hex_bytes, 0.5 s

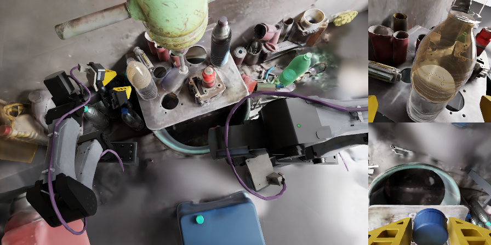R 81 562 91, -17 99 1, -88 -14 -44, 29. L -280 641 348, 74 31 59, 66 -22 -72, 92. Camera 812, -9 95 29, 100 9 0

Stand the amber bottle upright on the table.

800800800800800800CD972B7CD8217368ED90F003
